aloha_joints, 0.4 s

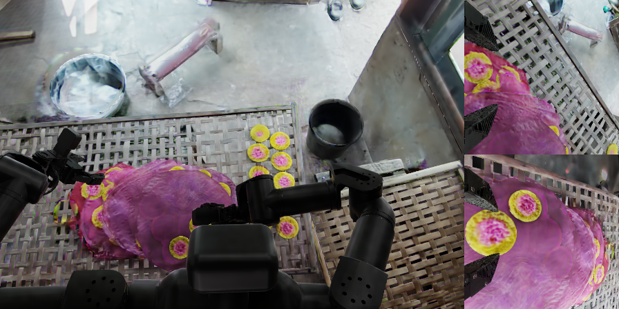R joints -67 -28 101 -121 -56 47 -4, 235 115 68, -2 58 -82, 99 10 5, 71. L joints -73 93 -83 -107 59 45 -29, 410 461 160, 34 -24 -91, -57 -82 0, 87. Camera 31 -18 1283, 36 2 -93, 1 -100 -2
[-1.272, 1.624, -1.457, -1.859, 1.037, 0.790, -0.502, 0.92, -1.162, -0.484, 1.758, -2.108, -0.978, 0.824, -0.066, 0.75]

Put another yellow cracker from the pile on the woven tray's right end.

[-1.272, 1.624, -1.457, -1.859, 1.037, 0.790, -0.502, 0.93, -1.006, -0.875, 1.745, -2.394, -1.112, 0.798, -0.390, 0.72]
